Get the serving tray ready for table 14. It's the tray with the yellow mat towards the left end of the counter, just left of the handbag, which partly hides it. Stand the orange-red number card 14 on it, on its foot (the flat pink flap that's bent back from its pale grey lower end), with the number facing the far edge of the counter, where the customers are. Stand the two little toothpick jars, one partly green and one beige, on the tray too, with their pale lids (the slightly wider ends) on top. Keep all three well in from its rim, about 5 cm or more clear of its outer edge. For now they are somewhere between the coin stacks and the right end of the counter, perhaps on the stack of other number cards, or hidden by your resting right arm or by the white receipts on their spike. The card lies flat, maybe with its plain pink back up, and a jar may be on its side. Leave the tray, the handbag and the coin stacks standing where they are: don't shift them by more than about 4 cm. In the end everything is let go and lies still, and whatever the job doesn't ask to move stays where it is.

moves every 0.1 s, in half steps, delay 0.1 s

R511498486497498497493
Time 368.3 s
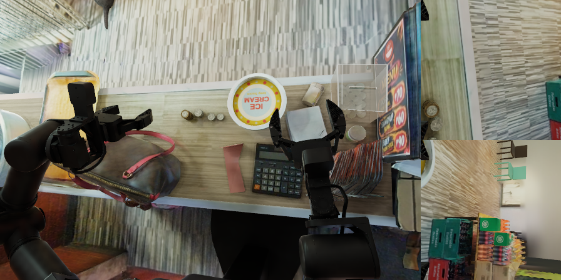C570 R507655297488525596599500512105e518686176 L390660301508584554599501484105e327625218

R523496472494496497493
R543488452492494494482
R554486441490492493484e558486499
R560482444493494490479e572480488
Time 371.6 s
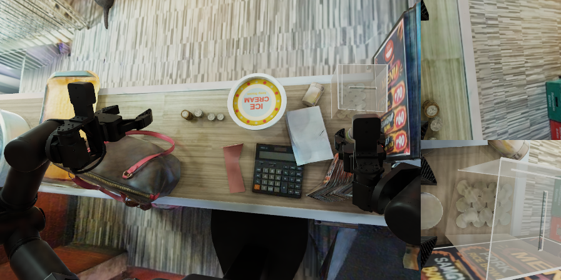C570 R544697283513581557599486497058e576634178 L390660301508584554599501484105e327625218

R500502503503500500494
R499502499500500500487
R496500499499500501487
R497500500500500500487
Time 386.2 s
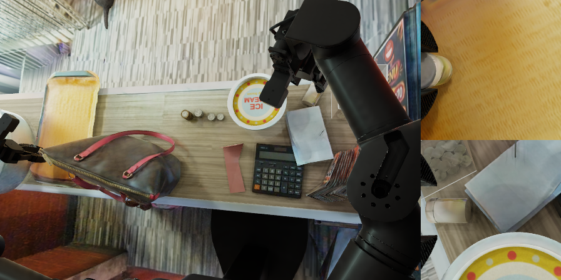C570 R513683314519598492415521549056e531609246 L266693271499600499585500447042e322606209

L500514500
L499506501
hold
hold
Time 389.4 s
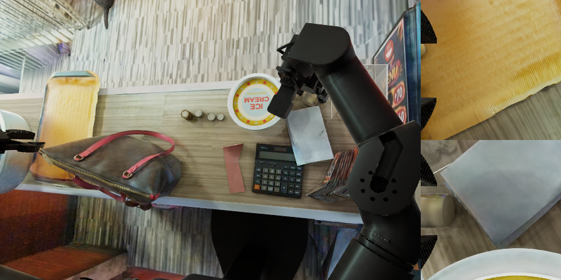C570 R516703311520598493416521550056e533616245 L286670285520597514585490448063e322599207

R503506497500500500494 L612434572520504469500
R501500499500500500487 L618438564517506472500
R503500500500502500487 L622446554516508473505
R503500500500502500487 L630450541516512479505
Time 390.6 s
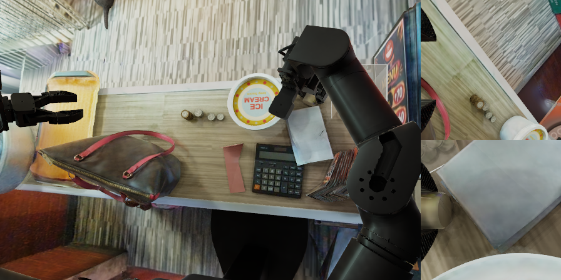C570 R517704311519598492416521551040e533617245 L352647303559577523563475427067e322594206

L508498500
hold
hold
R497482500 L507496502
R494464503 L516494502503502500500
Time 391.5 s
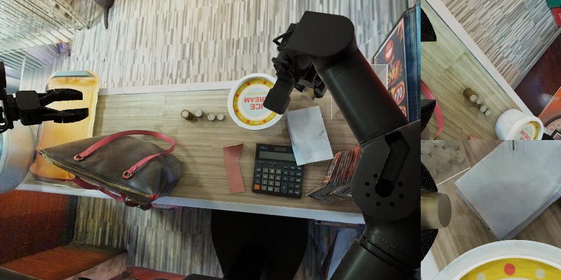C570 R514686314522597498415521548040e535608244 L359646304561576523560474424067e323594207

R458374540545468489500 L549490502504508496500
R440388533547462488500 L557488501503508494500
R407426510543458489500 L562488501504510496500
R383454494543456492500 L565488501504510496500
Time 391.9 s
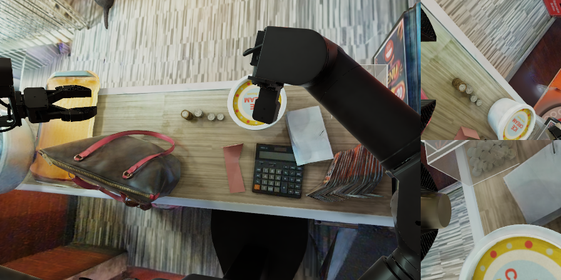C570 R503665321526590535406515532040e541598239 L370644304565573521555475420067e324593209

R366478480540452492500 L566488502504510496500
R362486476538452493500 L566488502504510496500
R357490474537452495500e486522514 L566488499504512496500
R355496471535452493500e476528521 L565488501503512494500
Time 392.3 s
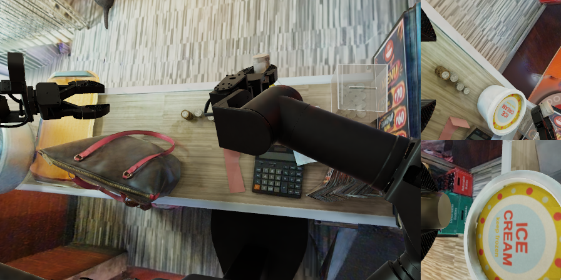C570 R476660319514573567401516504040e541597239 L383641305569570519548475416067e326591212

R358498471535454493500 L559490501503510494500
R358498471537452492500 L555492502504508496500
R362500470537452492500 L549498502503506497500
R362502470534454492500 L547506502503504497500
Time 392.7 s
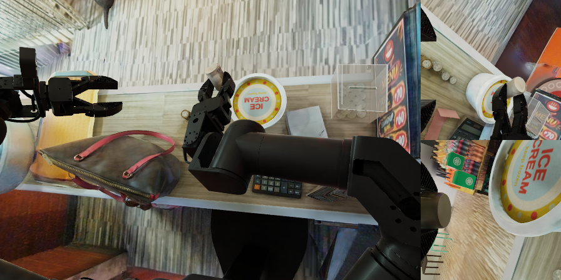C570 R447658315491550586406524476040e533602244 L394639305572568516543475413067e328590215

R366502471534456492500 L535514502
R373500473534458492500 L530518502
R396504479527466493500 L523516503
R415502485523472495500e462526512 L518516502
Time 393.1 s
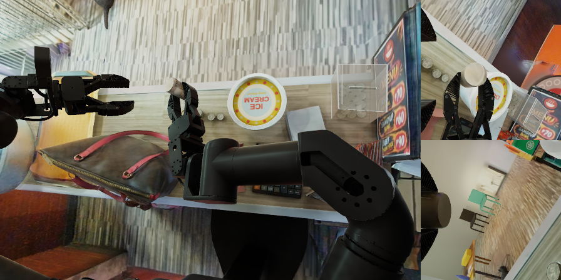C570 R422658310467530589418537457040e523605248 L400642306573567516542476412067e329590217

R441500491517480497500e476526507 L513512502
R460504494510488499500 L511510500
R482500498506494500500 L508504500
R496502499 L504500499
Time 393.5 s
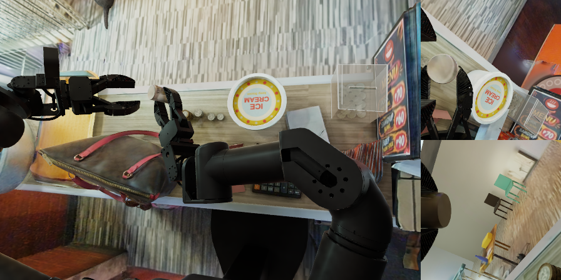C570 R412658308458522588423543452040e518608249 L402645306573567516542476413067e330591218

hold
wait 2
L510508504
L517518509
L523526509
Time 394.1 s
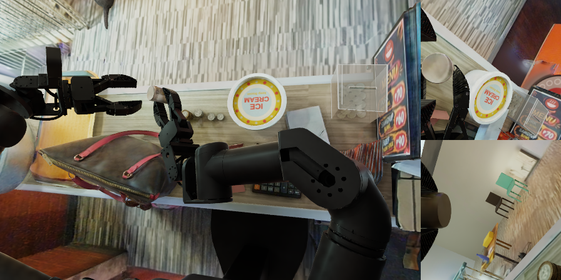C570 R412658308457522588423543452040e518608249 L404646307573567516542476412067e330591219

L521526510
L521524507499500501494
L520522506499500501494
L520516506500500500491
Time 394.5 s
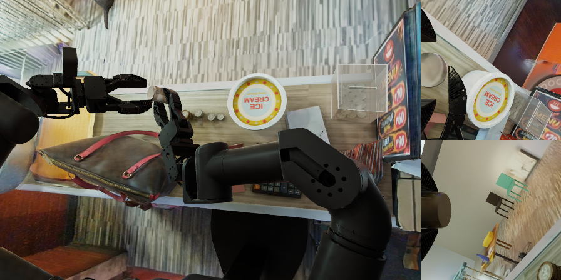C570 R412658308457522588423543452040e518608249 L409651308572567516542476412064e332592222

L516516504500500500493
L508508503500500500487
L503504503500500500487
L500500503500500500487
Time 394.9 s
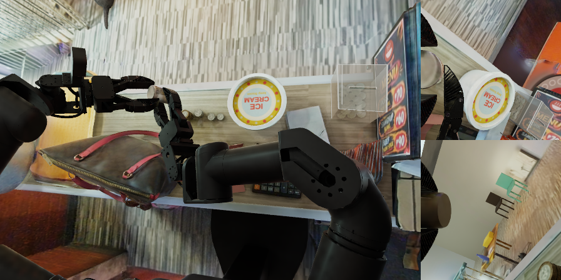C570 R413658308457522588423543452040e518608249 L411653309572567515541476412051e333592224

L499500501500500500487
L499500501500500500487
L499500501500500500487
L499500501500500500487
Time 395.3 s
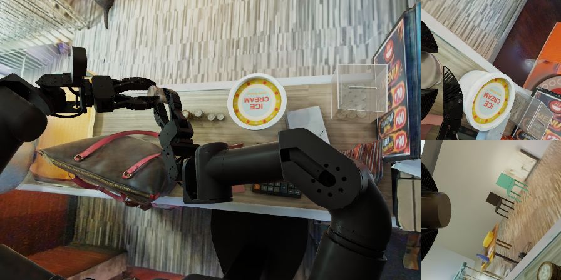C570 R413658308457522588423543452040e518608249 L411653309572568515541476412042e333592224

L499500501500500500494
L499500501500500500494
L499500501500500500494
L499500501500500500504
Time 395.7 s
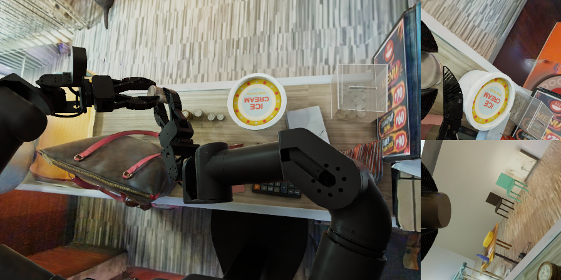C570 R413658308457522588423543452040e518608249 L411653309572567515541476412042e333592224

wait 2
R500498500500500500524
R501498499499500499524
R501498496499500499519
R501496496500500500508
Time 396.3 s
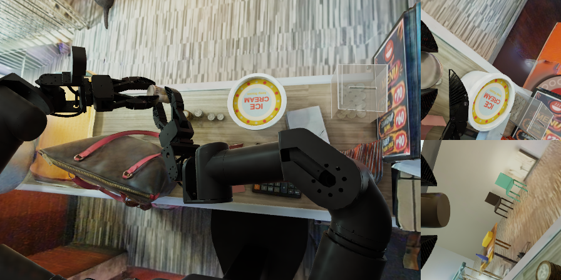C570 R413658308457523588423543452061e519608249 L411653309572568515541476412042e333592224

R509492480 L487486496
R517488466 L473474493
R539498454493492487494e548484486 L436466492499494501500
R559510451486486477494e570464477 L407466490496488507500
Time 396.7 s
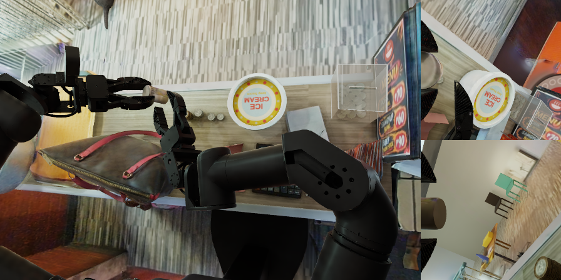C570 R417658301457526586426545449063e523605248 L405649308572568515542476413042e331591221

R574520470478480469487 L377480491493480513500
R577532487474476459487 L366492494491476517500
R582532490474476453487 L360502494490474518500
R574530478472476454489 L363502494488474517500
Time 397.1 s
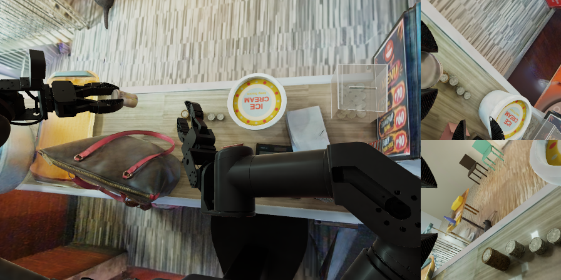C570 R432666295454555570450549429048e534594242 L378648306560577521558476422042e327590214

R568528464472478454492 L360502494488474517500
R564528454472478454495 L359502493490474518500
R557530444472476454500 L361502493490472518500
R557532441471478453500 L361504493488472517500
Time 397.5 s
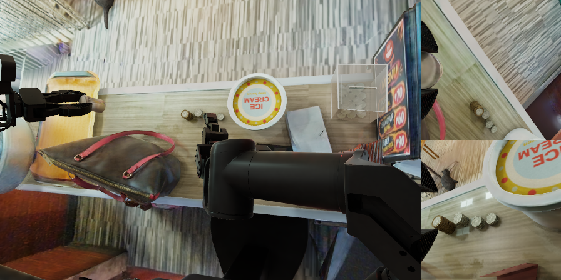C570 R445674284466582547480543412040e532581238 L349648305544586525574480436042e326589211

R553532443472478454500 L360506491488474517500
R552530447474478456500 L360506491488474520500
R532536464478482463500 L364518481490476518500
R510542482481486471500 L369530474490480515500
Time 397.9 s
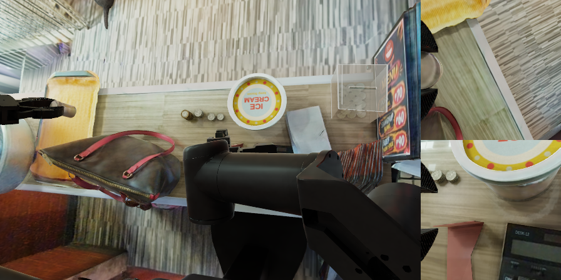C570 R454681273488596525506526404040e522575239 L320650303527593524587487452042e326589210

R499538493485490479500e447526526 L385560456493490513500
R497534497489494486500e463532525 L399582442494496511500
R492518497493498496500 L426600430497504506500
R497506500 L446604427499510504500
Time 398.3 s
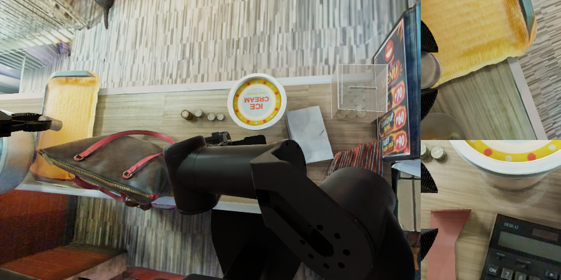C570 R454688272497599516513517402040e514578242 L299665292519596522589493455042e322597204

L457604430501512501500
L463598436504512501500
Re506518509 L467580454510508502500
Re508522509 L469564474516504502500
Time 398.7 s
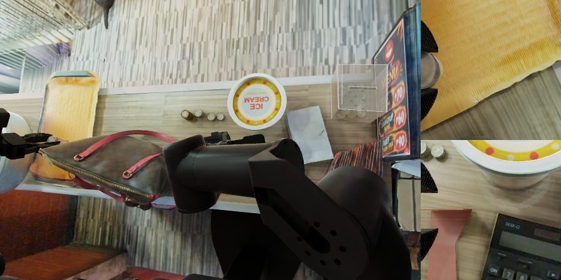C570 R455688272498599517513517402040e514579243 L289685279517596523586497448042e316612192

R496500496 L480540491514502500500
L492528497509500497500
L493520501e500498494
L497522500
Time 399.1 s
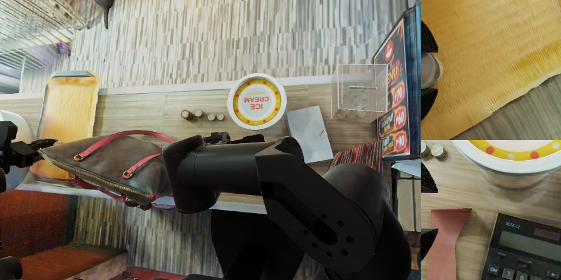C570 R454688272498599516513517402040e515581244 L286692278518594529585500447042e316621186

L497512497
Re504512504
Re504512504
hold
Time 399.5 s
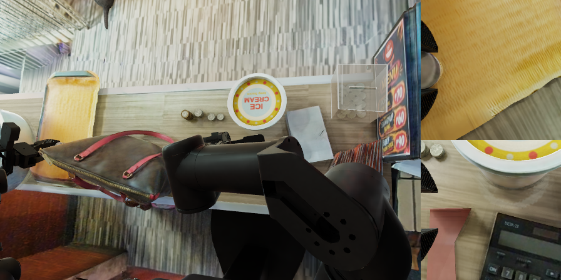C570 R454688272498599516513516402040e515582244 L286693278518594529585500448042e316620186

hold
hold
hold
R500516506 L500500500500500500522
R501532510500498500500 L500500500500500500522
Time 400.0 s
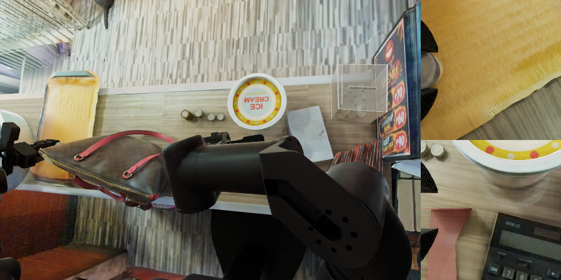C570 R454688272497599517513517402040e515583244 L286693278518594529585500448045e316621186

R503542509499498499495 L497484494500500500518
R501544504499498499495 L494466489500500500507
R500542503499500499488e497540514 L497432491
R500540503499500499490e500542514 L497404491
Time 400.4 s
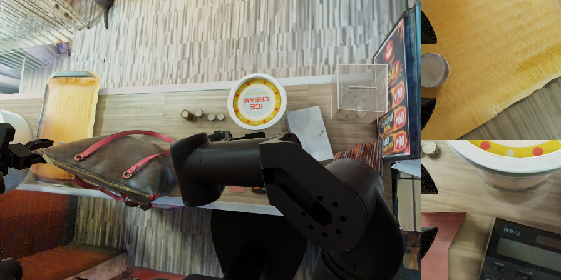C570 R455696275498599517514517402034e514588246 L284686275517594528585500448063e316619186

R496534499499500501488 L531400532499490496494
R497528500500500500492 L566414567496480490494
R499516501500500500487 L582420582493480493487
R500508500500500500487 L578428575490478493489
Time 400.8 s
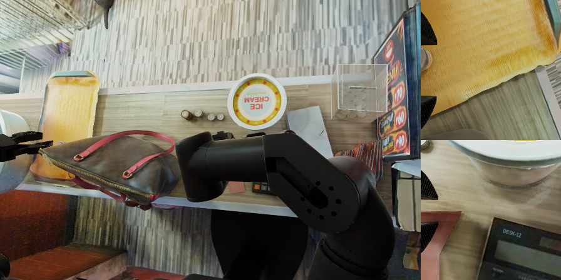C570 R454701275498599516514517402021e514594248 L296667286520594529590493458056e317609193

R499502499500500500488 L590436561494484491487
R499502499500500500491e506516503 L600438554502490493491e521460544
R499502499500500500492e507518504 L616448533510502493492
R499502496499498501494 L630454519517512495495
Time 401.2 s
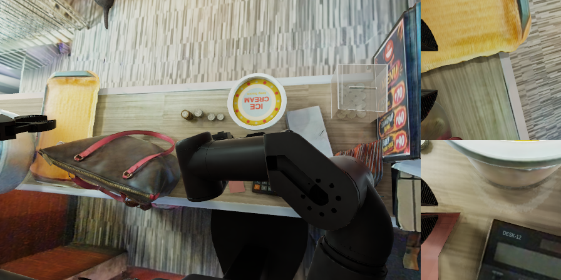C570 R454702275498599517513517402005e515595248 L316655297523592531593488465043e320598202

R499500496497498500495 L629466497523518495500
L626470489527522496500
L606476486523520497500
L588478487517516497500
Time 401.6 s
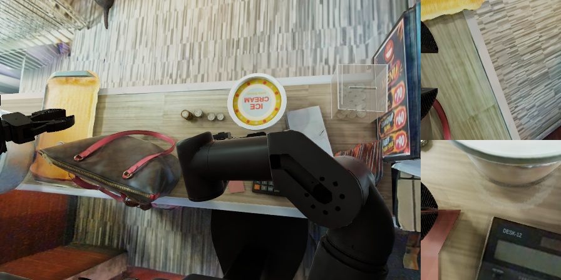C570 R454702275498599516514516402002e515596248 L341650296530586541587492451041e318602196

R500500500500500500504 L561486491513512499500
L542490495510508499500
L523494497506504500500
L506496500
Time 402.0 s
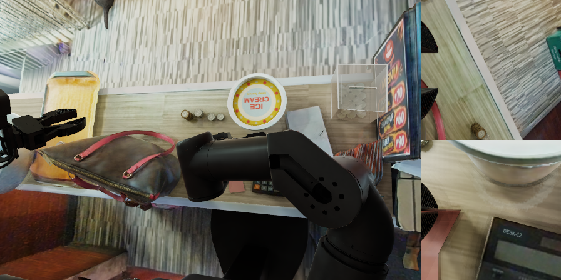C570 R454702275498599516514516402002e515596248 L350648294534583545584495446041e317604193

hold
hold
R500482500 L510498499
R500466500 L517496497503502497500
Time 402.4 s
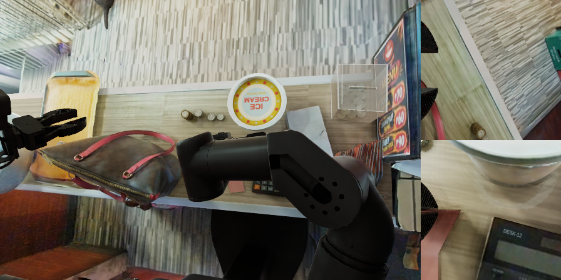C570 R454701275498599515514515402002e517595248 L351648294534583545584495446041e317605193

R499436499504506510500 L520494497504504499500
R502416493505512520500 L520494497506504500500
R504416493509518535500 L531494498508506500500
R506424489512524547500 L540492495510508499500
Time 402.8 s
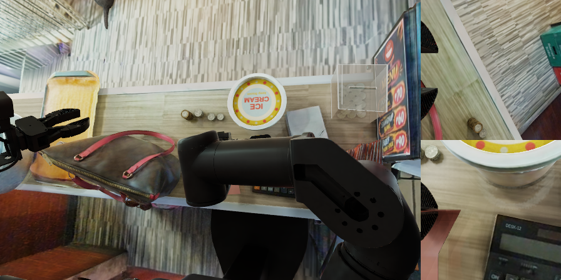C570 R455687274486597520503521402002e528592243 L355647294535581547582497443041e316606192

R509432480509528550500 L548490492510510499500
R507434479509528550500 L554488492510510499500
R507434482511528551500 L560488492513510499500
R507436482511528551500 L561488491513512499500
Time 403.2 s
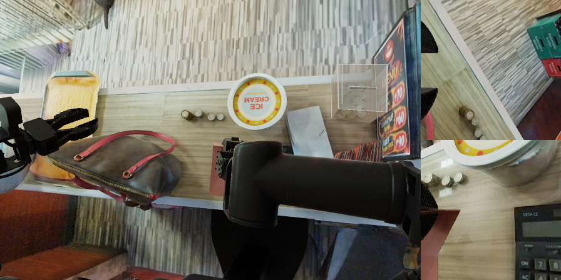C570 R456673271458584533474524406002e552597230 L366645293540577551578501438041e316607191

R503444492509528550500 L564490488513512499500
R494450503511526548500 L564488491514512500500
R484462524512526550500 L562488489513512499500
R474472536512526550500 L562488489513512499500
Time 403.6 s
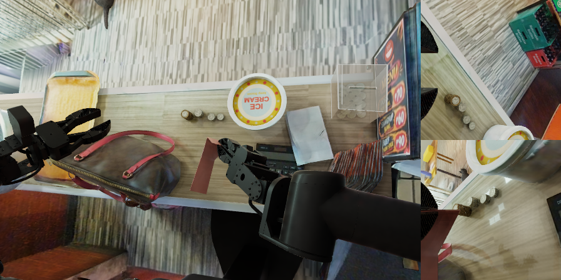C570 R454661274439561551448518416002e567606216 L379642291545571554573506431041e316609190

R464488555514526548500 L557492492513510499500
R454498567514526548500 L554494492510510499500
R445512584511524548500 L547504496507508499500
R438520597512524547500 L541512502506506500500
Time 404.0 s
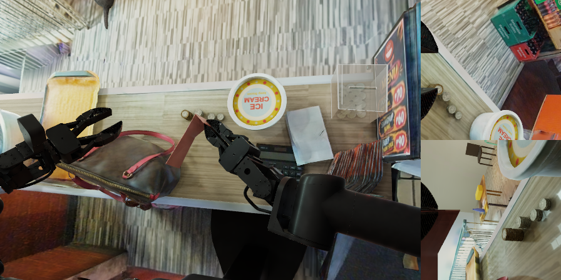C570 R445656289434529569429506430002e565620217 L390640290549566557568512428041e316608190

R438522600514524545500e421614563 L532520507
R438524591512522544500e410620551 L524524513
R451518581511520537500 L515524513
R458516569510516530500 L510520510
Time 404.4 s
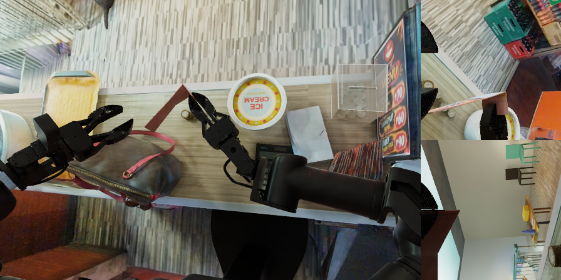C570 R433658309441501581420490441002e550639228 L395643292550565557567512427041e316607192

R471508551507512521500 L506514509
R480508534503508514500 L506512509
R493502518501504507500 L503508506
R497500506 L499506501
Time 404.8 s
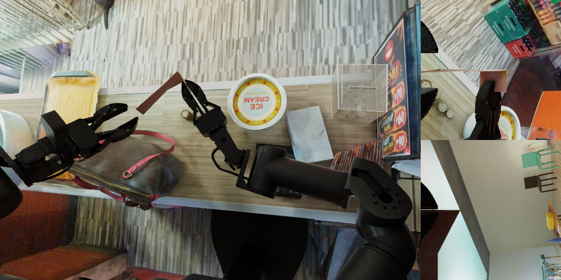C570 R429660317446492584418482446002e540647231 L397645294550565557567512427041e317606194

L499504501
R497496497
R497498497
R499498499
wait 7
L507508507
L513516516500498497500
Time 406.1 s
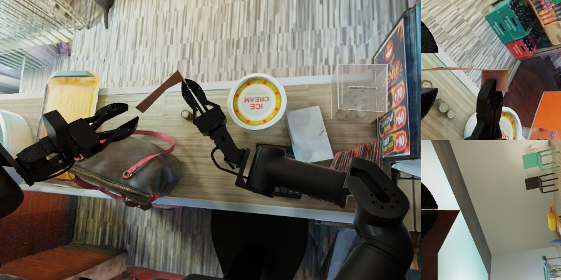C570 R429659317447492584418482446002e540648231 L397646295550565557567513427041e317605195

L518524519499498499494
L518526519497498500494
L518524519500500500487
L514522517500500500489
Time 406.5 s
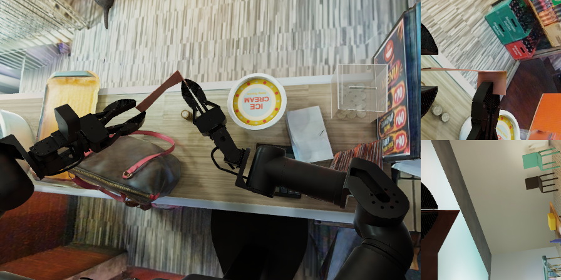C570 R429659317447492584418482446002e540648231 L401650299550565558568512428034e318603199

L511522514499500501487
L511518511499500501489
L506510506500500500487
L501504501499500499488
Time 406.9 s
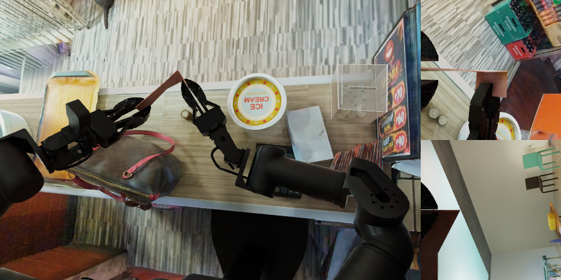C570 R429659317447492584418482446002e540648231 L403653301550565557568512428018e319602202

L500500500500500500490
L500500500500500500492
L501500499500502500493
L501500499500502500495
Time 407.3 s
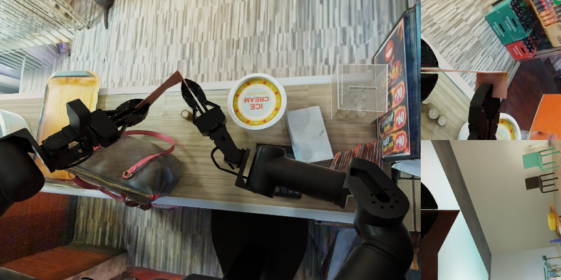C570 R429659317447492584418482446002e540648231 L403653301550565557568512428004e319602202

hold
hold
hold
L500500500500500500504
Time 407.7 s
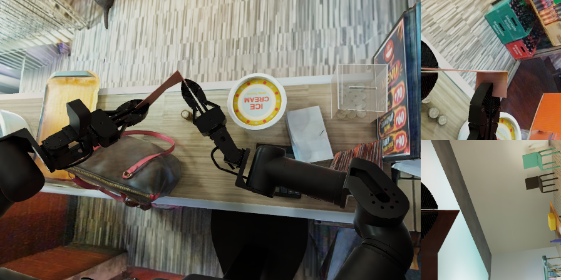C570 R429659317447492584418482446002e540648231 L403653301550565557568512427004e319602202

hold
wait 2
R500500500500500500525
R500500497500500500525
R501500496500500500520
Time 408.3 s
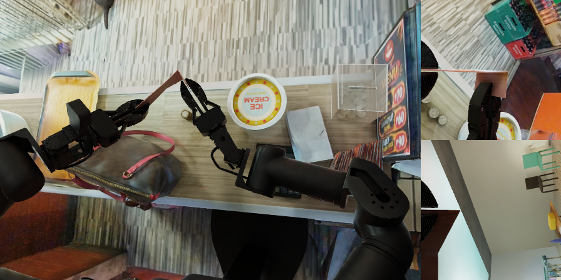C570 R429659316446492584418482446018e540648231 L403653301550565557568512427003e319602202

R504502496500500500508
R517506483
R526510469
R554510458 L492488489
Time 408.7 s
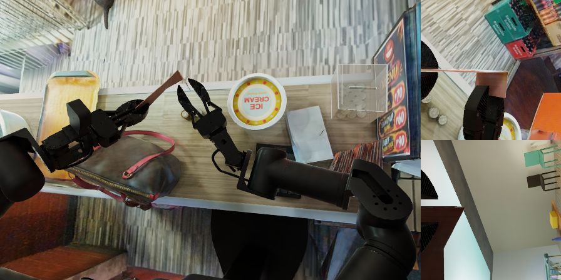C570 R430659313446491584418482445025e544647228 L403653301550565557568512427003e319602201

R577506453 L482476479
R589502474 L449468480494500508500
R584496488 L421468488490500518500
R568496501 L389478518485498531500
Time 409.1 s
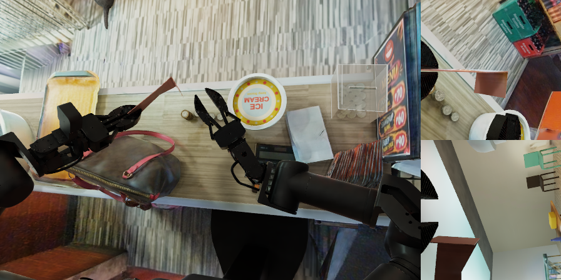C570 R446658306446491584418482445025e554644221 L393650297545572553567512427003e319600200

R549496502 L374498534481498541500
R524498502 L369506541477498545500
R510500502 L369514538474498545500
L368514539475496544500
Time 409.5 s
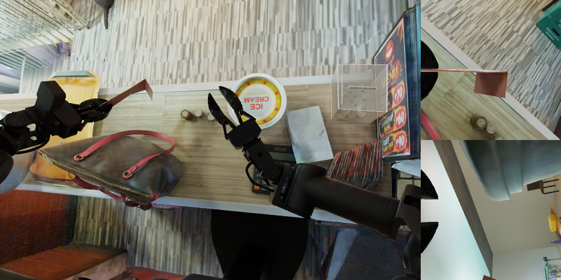C570 R452658306446492584418482445025e559641217 L366651304519590540561521424003e324591207

R504502501 L367518535474496545500e542460554
R504502501 L364518535474498545500
R503502503 L368522534474498545500
R503502503 L361522527475500546500
